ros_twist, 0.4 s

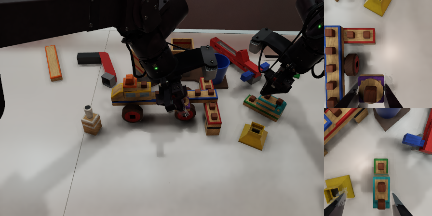R 398 -223 101, 20 26 -94, 76 -65 -2, 58. L 324 -7 119, 1 -42 -91, -100 -3 0, 31. Camera -74 40 533, 68 -2 -74, 0 -100 2

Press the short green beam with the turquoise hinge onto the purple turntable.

right_twist: {linear: {x: -0.002, y: -0.049, z: -0.068}, angular: {x: 0.00, y: 0.01, z: -0.01}}
right_gripper: {position: 0.059}
left_twist: {linear: {x: 0.070, y: -0.014, z: -0.024}, angular: {x: 0.00, y: 0.01, z: -0.03}}
left_gripper: {position: 0.000}
